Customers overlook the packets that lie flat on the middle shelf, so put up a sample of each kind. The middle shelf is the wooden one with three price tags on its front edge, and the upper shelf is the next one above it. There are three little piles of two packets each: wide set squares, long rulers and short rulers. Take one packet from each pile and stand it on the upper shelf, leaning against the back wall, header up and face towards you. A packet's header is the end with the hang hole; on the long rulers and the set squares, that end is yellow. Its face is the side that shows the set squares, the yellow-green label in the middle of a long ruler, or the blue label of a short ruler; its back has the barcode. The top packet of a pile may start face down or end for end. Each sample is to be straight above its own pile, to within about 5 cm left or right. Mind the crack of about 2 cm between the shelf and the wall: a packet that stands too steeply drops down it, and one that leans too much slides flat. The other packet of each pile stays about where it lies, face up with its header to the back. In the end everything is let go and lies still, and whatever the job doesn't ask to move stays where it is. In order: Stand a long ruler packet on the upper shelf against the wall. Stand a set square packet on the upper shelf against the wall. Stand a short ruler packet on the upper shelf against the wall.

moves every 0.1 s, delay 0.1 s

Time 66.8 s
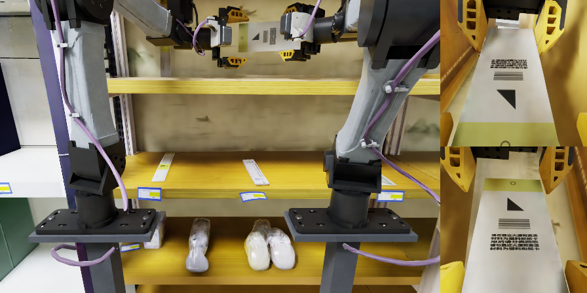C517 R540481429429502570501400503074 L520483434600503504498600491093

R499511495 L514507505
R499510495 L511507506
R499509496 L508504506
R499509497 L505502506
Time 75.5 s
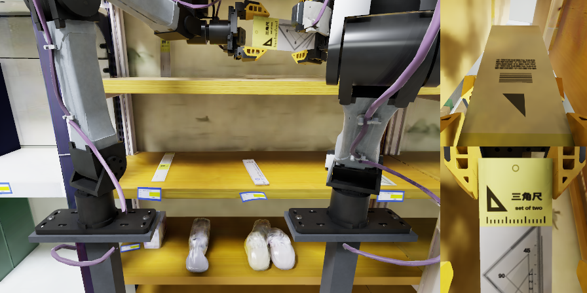C517 R545481415436507577503401511092 L530480419600502492503401512073

L500503498
L500503498
L500503498
L500502499
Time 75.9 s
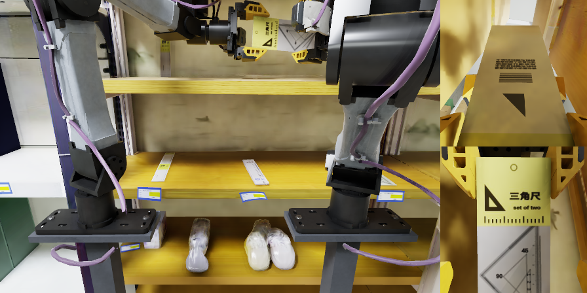C517 R545481415436507577503401511092 L530480418600502491503401511073

hold
hold
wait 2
R497502505
R494503510
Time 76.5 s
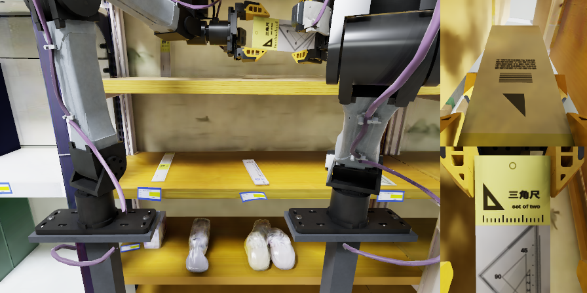C517 R545481415436507577503401511092 L530480418599502490504401511073

R491505514
R491506516
R497506513498504501500
R499507513497505502500
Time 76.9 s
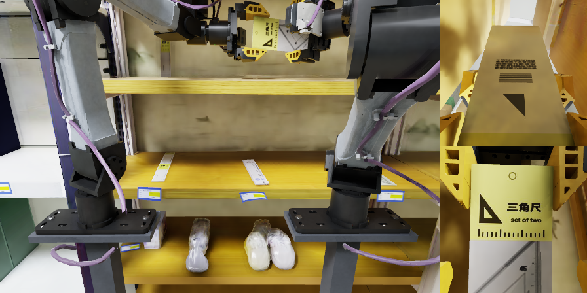C517 R541481418433506574501400509092 L530480418599502490504401511073

R499508513497505502500
R497507513497504502500
R499507511497504502500
R500507510497504502500
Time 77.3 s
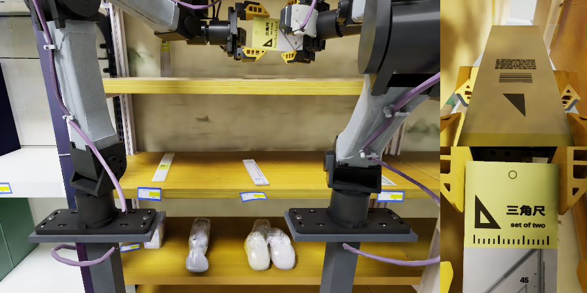C517 R540481421434507575501400509092 L530480418599503490504401511073

R499506510497503502500
R497505510498503502500
R497505510498503502500
R499503508498503502500
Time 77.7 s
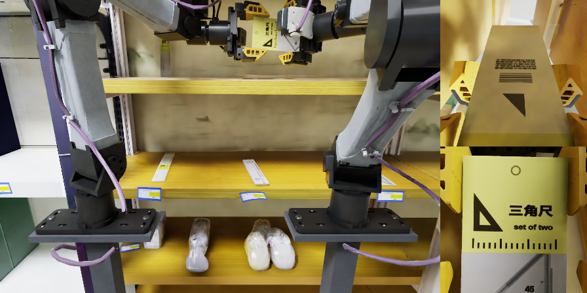C517 R539482423434507575501401510092 L530480418599503490504401511073

R501503505498503502500
R502503504498503502500
R502502503499503502500
R501502503499503502495
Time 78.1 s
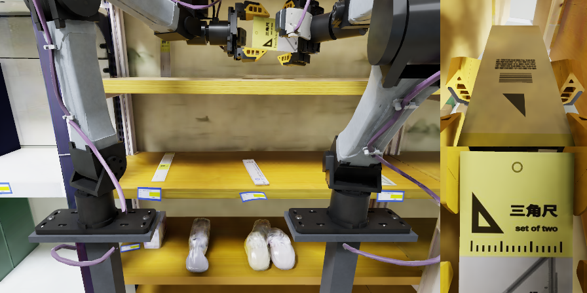C517 R538482424435508575501401511092 L530480418599503490504401511073

R501503502499502502495
R501504502498502502493
R501505502498502502493
R501505502498502502493
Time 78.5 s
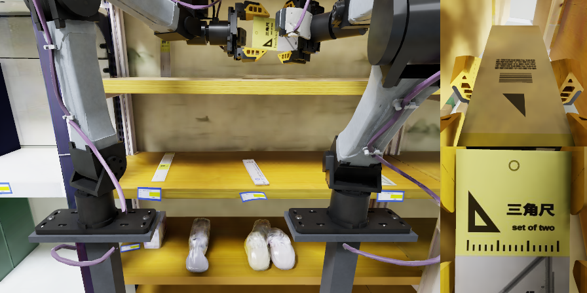C517 R539482424435507576501401510085 L530480418599503490504401511073

R501505502498502502493
R501506503497502502493
R501506503497502502493
R501505502498502502493
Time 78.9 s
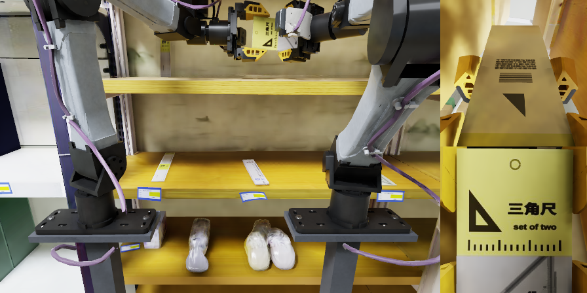C517 R539482425435507576501401511075 L530480418599502490503401510073

R501504501498502501493
R501504502498502501495
R501504502498502501495
R501504501498502501506
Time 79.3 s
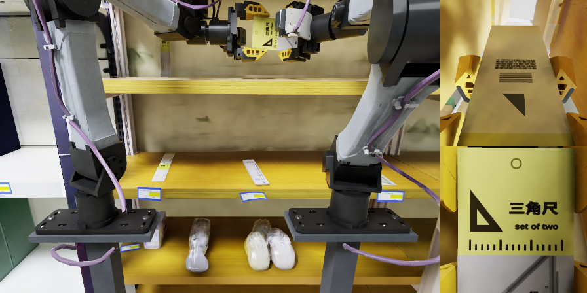C517 R539482425435507576502401511073 L530480418599502490503401510073

R501504501498502501500
R501504502498502501500
R501504502498502501500
R501504501498502501500
R501504501498502501500
R501504502498502501500
R501504501498502501500
R501504501498502501507 L501501500499500500521
R501504501498502501500 L501500500499500500521
R501504501498502501500 L500500500500500500513
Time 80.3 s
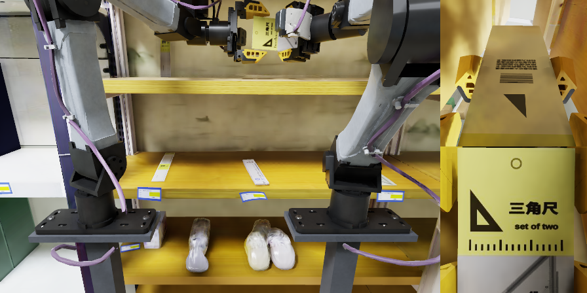C517 R539482425435507576502401511073 L530481418599503490504401511086

R501504501498502501500 L500498499
R500504501 L499497499
R500504501 L499496499
R500504500 L489496500
